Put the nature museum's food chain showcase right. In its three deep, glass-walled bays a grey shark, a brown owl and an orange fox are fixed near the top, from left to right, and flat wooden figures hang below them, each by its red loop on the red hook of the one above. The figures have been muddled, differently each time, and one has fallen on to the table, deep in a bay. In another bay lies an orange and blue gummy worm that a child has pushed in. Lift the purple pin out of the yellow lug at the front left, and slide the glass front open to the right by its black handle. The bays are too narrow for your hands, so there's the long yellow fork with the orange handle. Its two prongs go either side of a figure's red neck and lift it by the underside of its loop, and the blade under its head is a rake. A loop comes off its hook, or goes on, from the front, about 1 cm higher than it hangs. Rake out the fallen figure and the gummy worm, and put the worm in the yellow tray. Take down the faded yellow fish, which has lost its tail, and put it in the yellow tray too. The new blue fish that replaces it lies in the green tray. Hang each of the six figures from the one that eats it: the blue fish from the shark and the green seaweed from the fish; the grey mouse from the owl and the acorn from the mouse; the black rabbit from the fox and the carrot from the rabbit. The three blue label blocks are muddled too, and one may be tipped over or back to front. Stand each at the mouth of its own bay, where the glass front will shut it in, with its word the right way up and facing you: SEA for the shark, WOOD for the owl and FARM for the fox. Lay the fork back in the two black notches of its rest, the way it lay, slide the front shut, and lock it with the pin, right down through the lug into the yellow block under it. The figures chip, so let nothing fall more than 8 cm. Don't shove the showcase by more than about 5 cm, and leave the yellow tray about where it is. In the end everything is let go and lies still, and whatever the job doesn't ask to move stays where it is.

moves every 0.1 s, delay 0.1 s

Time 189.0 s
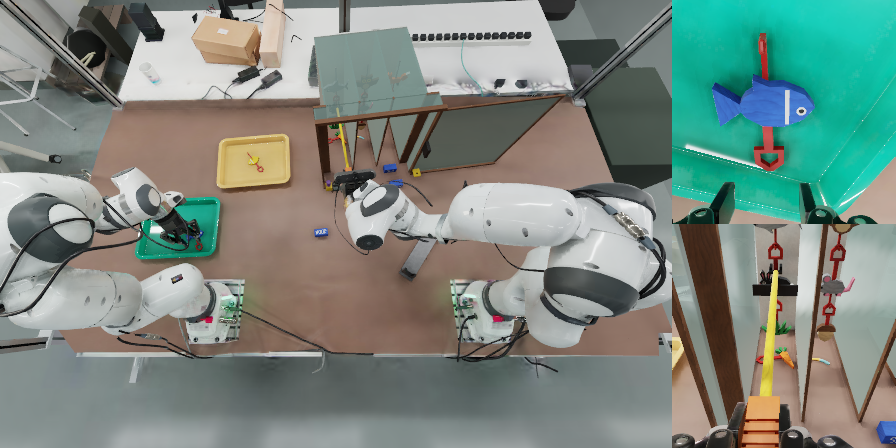C572 R505705365486549586599500516022e602604271 L349753309518590460591500541046e367598270

hold
hold
hold
hold
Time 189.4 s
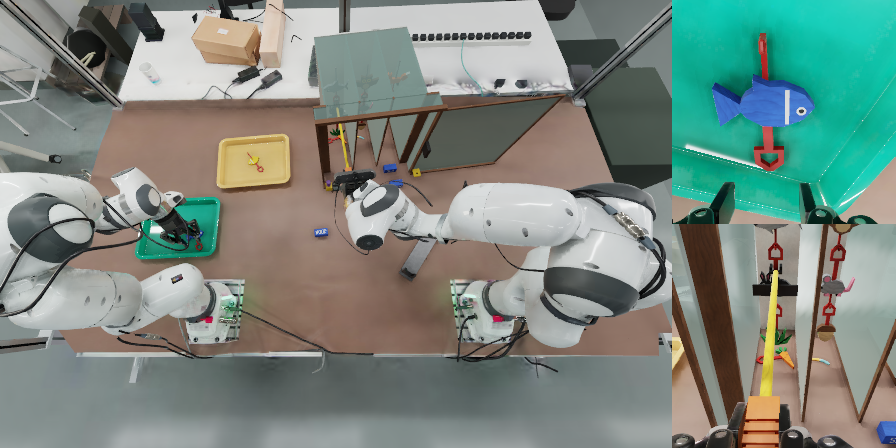C572 R505705365486549586599500516022e602604271 L349753309518590460591500541046e367598270

hold
hold
hold
hold
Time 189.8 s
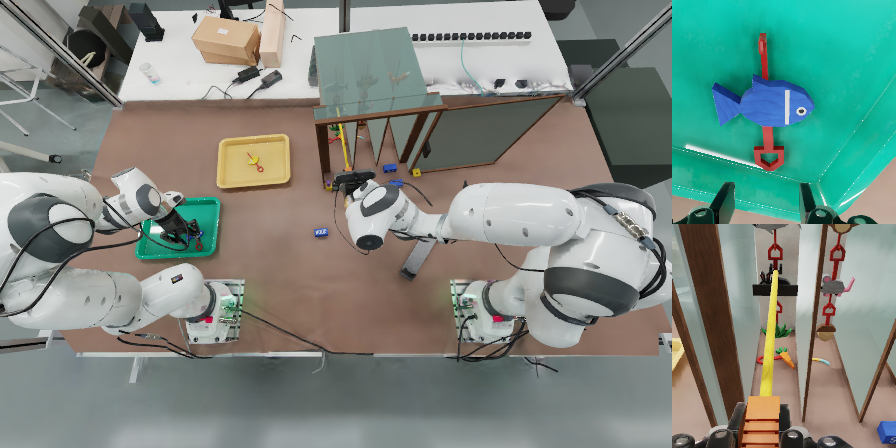C572 R505705365486549586599500516022e602604271 L349753309518590460591500541046e367598270

hold
hold
R501501499
hold
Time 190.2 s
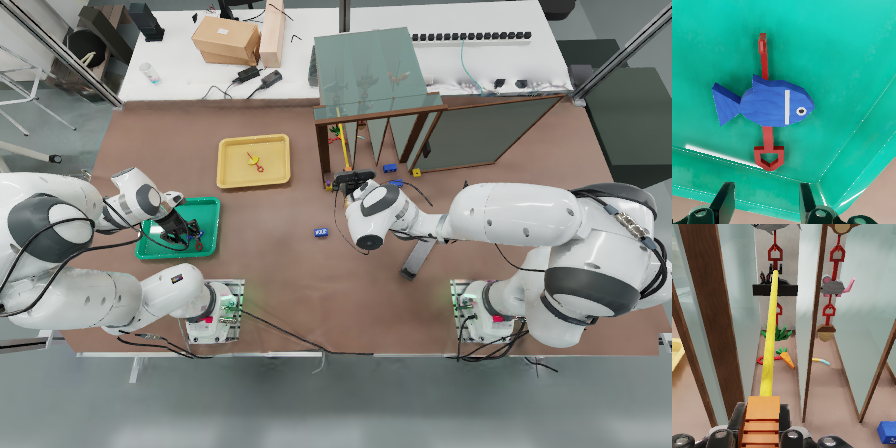C572 R505705365486549586599500516022e602604271 L349753309518590460591500541046e367598270

hold
hold
hold
hold
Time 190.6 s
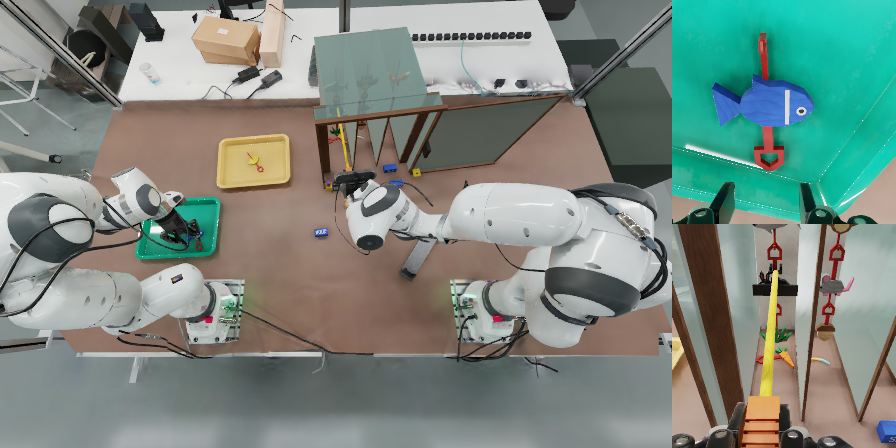C572 R506705365486549586599500516022e602604271 L349753309518590460591500541046e367598270

hold
hold
hold
hold
